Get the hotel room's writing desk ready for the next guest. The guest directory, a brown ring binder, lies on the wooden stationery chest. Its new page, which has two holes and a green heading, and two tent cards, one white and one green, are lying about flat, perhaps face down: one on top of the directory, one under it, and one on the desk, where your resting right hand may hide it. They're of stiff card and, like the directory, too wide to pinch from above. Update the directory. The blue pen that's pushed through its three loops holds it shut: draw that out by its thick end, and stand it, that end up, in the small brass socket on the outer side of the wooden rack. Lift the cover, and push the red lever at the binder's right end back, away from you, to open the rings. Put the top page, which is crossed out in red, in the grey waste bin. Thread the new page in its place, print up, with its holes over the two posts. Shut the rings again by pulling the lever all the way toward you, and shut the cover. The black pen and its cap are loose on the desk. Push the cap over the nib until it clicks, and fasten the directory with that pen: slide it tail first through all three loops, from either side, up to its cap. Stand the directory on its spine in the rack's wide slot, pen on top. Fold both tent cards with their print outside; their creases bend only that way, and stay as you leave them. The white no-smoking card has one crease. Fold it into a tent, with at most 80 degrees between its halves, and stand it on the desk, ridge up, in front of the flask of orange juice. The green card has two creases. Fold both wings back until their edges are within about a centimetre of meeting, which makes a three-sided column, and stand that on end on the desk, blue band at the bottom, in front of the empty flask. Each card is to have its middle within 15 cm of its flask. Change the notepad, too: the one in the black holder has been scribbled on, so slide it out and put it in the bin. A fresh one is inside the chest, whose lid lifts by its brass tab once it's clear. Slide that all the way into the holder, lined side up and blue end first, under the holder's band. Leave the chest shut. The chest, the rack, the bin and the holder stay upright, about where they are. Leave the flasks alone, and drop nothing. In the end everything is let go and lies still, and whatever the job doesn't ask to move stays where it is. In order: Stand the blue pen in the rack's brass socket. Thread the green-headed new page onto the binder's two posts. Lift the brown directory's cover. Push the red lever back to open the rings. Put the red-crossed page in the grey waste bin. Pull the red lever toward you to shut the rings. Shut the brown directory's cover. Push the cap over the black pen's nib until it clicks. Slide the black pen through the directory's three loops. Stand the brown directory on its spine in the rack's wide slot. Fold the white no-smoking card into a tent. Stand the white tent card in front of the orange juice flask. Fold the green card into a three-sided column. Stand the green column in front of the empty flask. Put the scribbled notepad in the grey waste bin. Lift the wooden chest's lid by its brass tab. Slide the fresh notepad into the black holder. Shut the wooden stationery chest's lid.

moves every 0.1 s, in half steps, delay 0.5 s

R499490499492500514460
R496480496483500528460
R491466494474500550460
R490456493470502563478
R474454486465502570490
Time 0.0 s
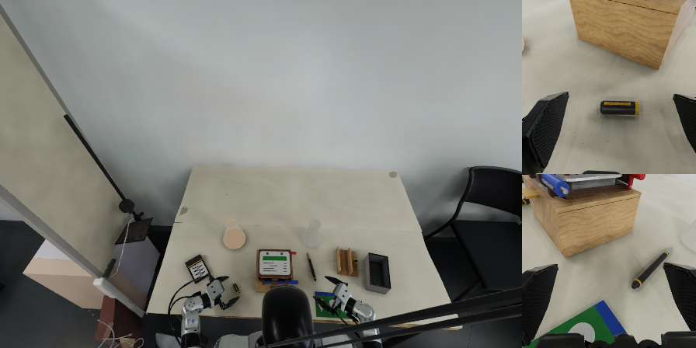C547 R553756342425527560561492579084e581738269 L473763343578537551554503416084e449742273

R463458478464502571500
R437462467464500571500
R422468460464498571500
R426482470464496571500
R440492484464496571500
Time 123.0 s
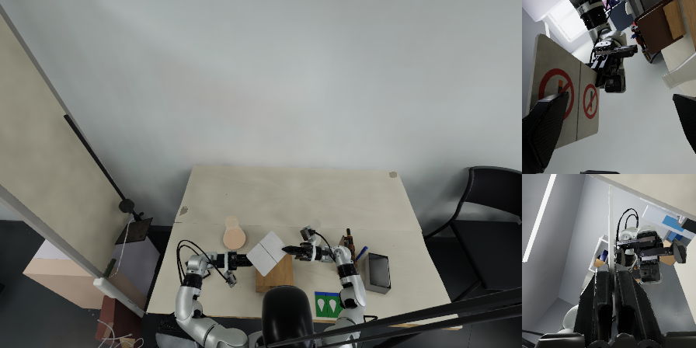C547 R516712357404473498474590534003e573722321 L496723352600504507493584554083e444718309

L533464518
L534474525
L536486532
L533490535
L520496525
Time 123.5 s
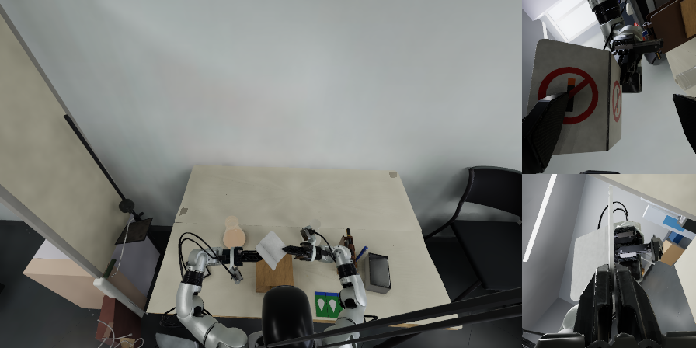C547 R516712357404473498474590534003e573722321 L502713352600505507492585552083e445715312

L507502515
L500504506
L501502504
L501502504
hold
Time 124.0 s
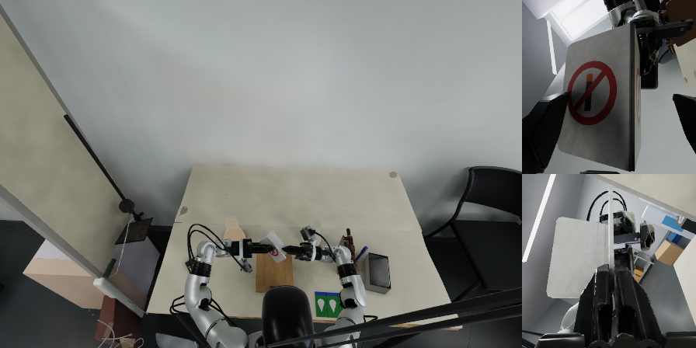C547 R516712358404474498474590534003e573722321 L510707357600503506495585552083e450713317

hold
hold
hold
L500500500500500500460
L500500500500500500460
L500500500500500500460
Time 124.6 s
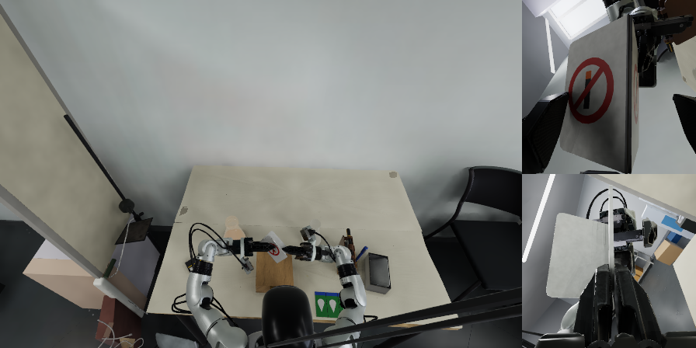C547 R516712358404474498475590534003e573722321 L510708358600503507494586551083e451713318

L500500500500500500461
L500500500500500500473
L499500499500502500489
L500500497500502500491
L499500499500500500491
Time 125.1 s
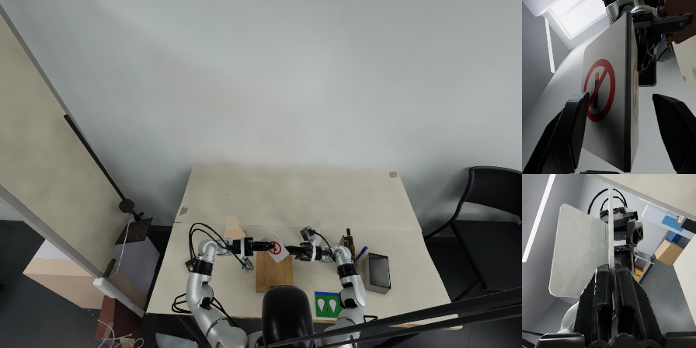C547 R516712357404474498475590534003e573722321 L511708358600503507494585552045e451713319

L500500497500500500491
hold
hold
hold
hold
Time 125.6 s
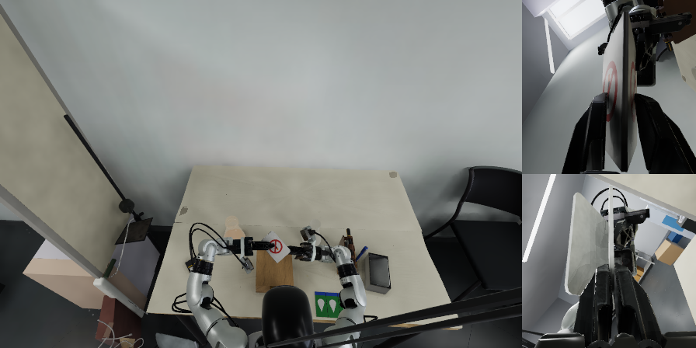C547 R516712357404473498474590534003e573722321 L510708358600503507494585552021e451713319

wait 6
R501500501500502500514
R501500501500502500508
R501500499499500501505
L499496504
L499496504
L500498503
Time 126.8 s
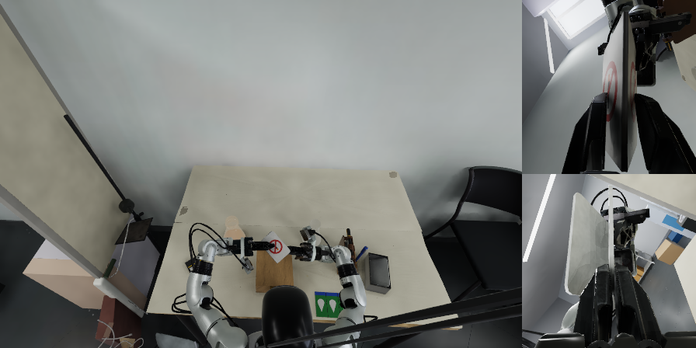C547 R516712357404473498474590534004e573722321 L510708358600503507493585552021e451713318

hold
hold
hold
R514504500
R530508501
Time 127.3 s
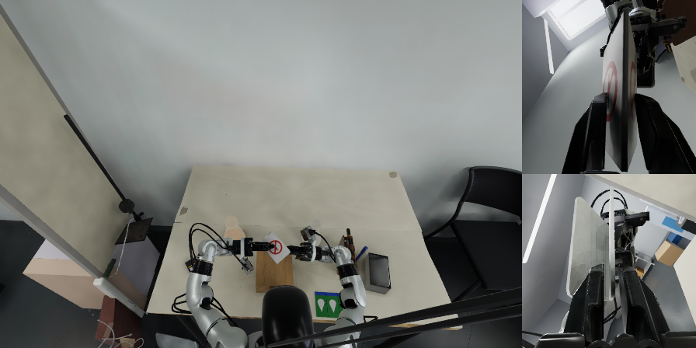C547 R517712358404473498474590534010e574722321 L510708358600503507493586551021e451713318

R547520504
R559526505
R541522504 L480522512496478482490
R518516504 L463542520491454466490
R501508501 L452544526490438451490
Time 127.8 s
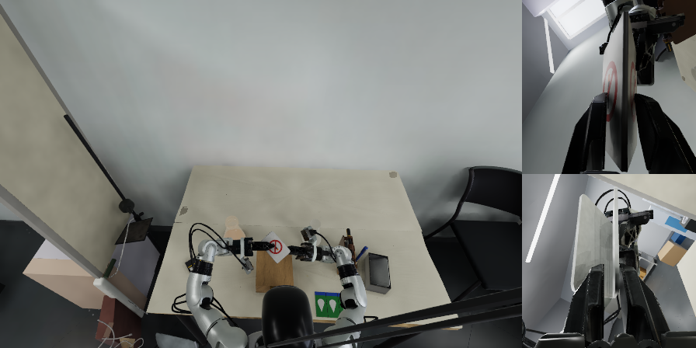C547 R518712357404471498472590534010e574722321 L510708358600503507494585552021e450714318

R500506503 L454524527495436448490
R500506503 L451520530490434451490
R500506503 L448528530480436455490
R500506503 L448530527467440459490
L449536526457446461490
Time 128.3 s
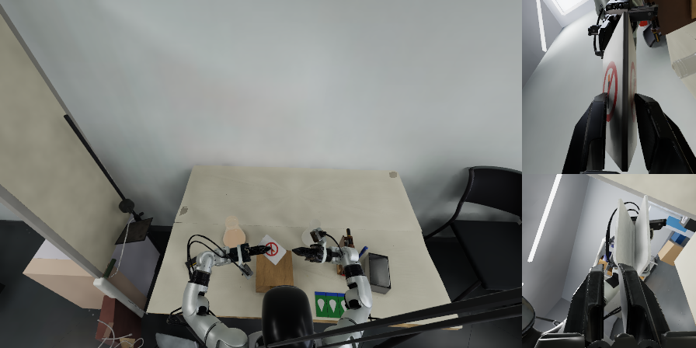C547 R526714357404471498472590533010e577720320 L506717360597495524494590544021e447722311

L452538523450452462490
L455542520443456464490
L459544516439462465490
L462544513436464465490
L465546513432470467490
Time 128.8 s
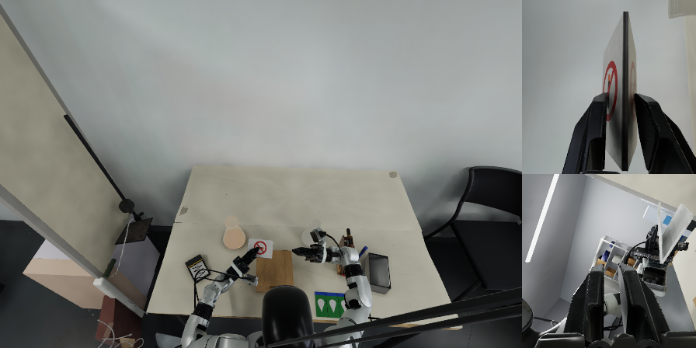C547 R526715358404472498473590533010e577720320 L496727366569476569508596526021e447739292

L465548510429472467490e513508510
L466550509427478468490
L469550506426482467490
L469550506423486467490
L470550505423488467490
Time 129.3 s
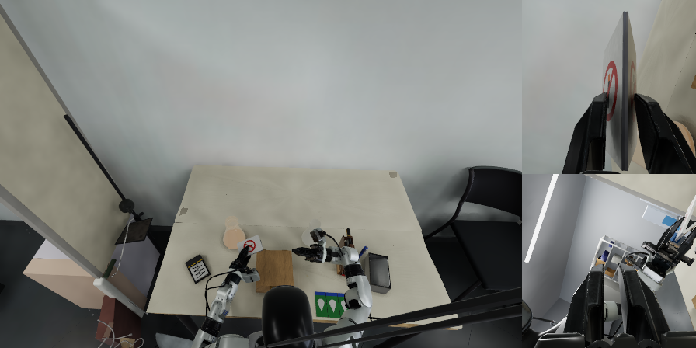C547 R526715358404473498474590533010e577720320 L486737371538499592532594488021e452745285

L469552503422488468490
L466558500420488470490
L466558500419488468490
L466558500420490467490
L473568499437492475490
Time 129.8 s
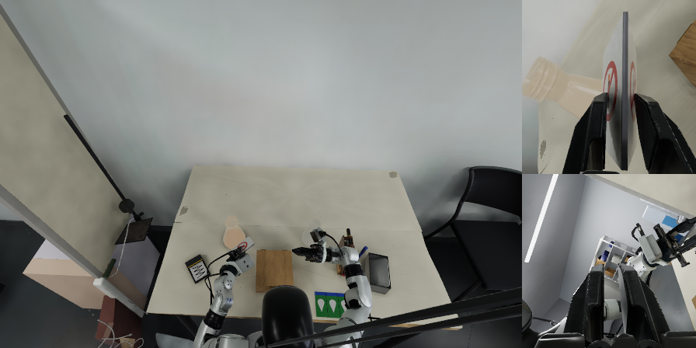C547 R526715358404473498474590534010e577720320 L480746374530541586557565450021e454744293

L480580495455494484490
L491564494476498493490
L497536497490502499490
L500518500
L500514500
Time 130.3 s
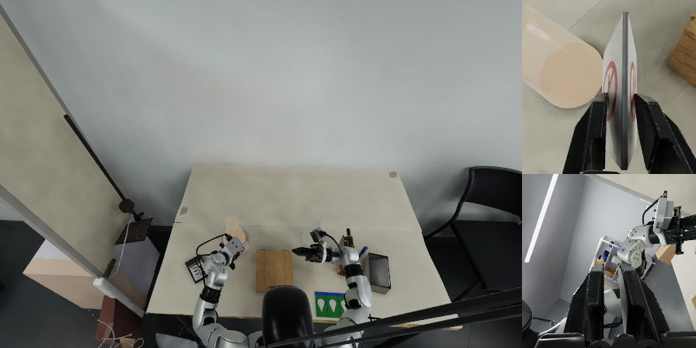C547 R526715358404473498474590534010e577720320 L473755376539573556572514432021e453736307

L500512500
L499508499
L499506499
L499504499
L499504499
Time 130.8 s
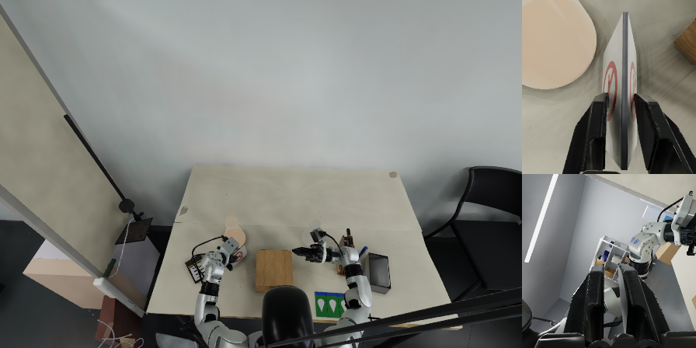C547 R526715358404473498474590534010e577720320 L472764375543578545574498432021e454735310

L500504500
hold
hold
hold
hold
hold
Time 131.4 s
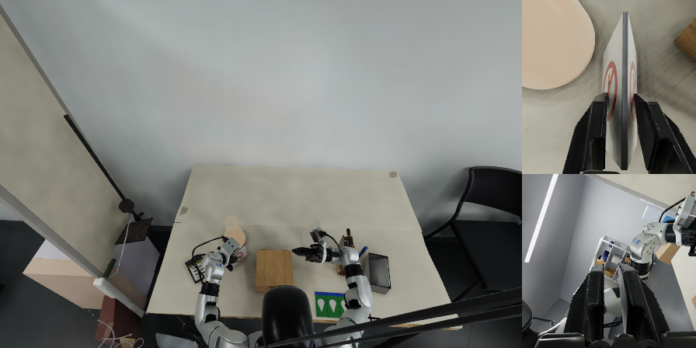C547 R526715358404473498474590534010e577720320 L472765375544578545573498432021e454735310

R508506494516506496540 L499502499499500501523
R515514487532512490540 L499502499499500501523
R527524478556520485540 L500500500500500500516
R531526471571522482538
R535526470578526481526 L493486493
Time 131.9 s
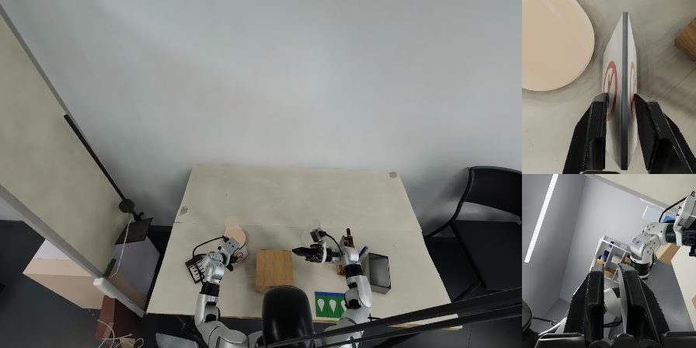C547 R526715358404473498474590534010e577720319 L472765375543578545573499431021e454735310

R532522470580526481511 L486474486
R535522470582526479500 L474446475
R538522470583528478500 L468426466
R546528464583530472500 L474428469
R552532461580530469500 L483442475
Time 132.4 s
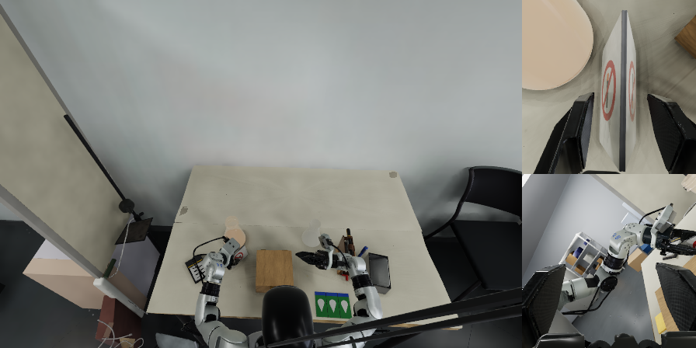C547 R532721354402483504488578561076e584723311 L472766374542579545573500431042e453735309

R563544450575532461500 L493468487
R573554443569534455500 L496482496
R573560437557534444500 L500492500
R569558438547532434500 L500492500
R553552446536526426500 L499492501
